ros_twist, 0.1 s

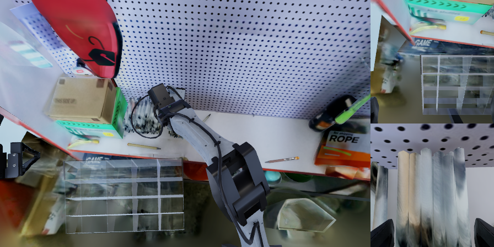R 498 -16 76, 55 -9 -83, -16 -99 0, 74. L 266 358 297, 45 -1 -89, 0 -100 1, 98. Camera 108 -30 706, 48 -2 -88, -5 -100 0

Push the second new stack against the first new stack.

right_twist: {linear: {x: -0.088, y: 0.017, z: 0.169}, angular: {x: 0.00, y: 0.00, z: 0.00}}
right_gripper: {position: 0.074}
left_twist: {linear: {x: 0.000, y: 0.000, z: 0.000}, angular: {x: 0.00, y: 0.00, z: 0.00}}
left_gripper: {position: 0.098}
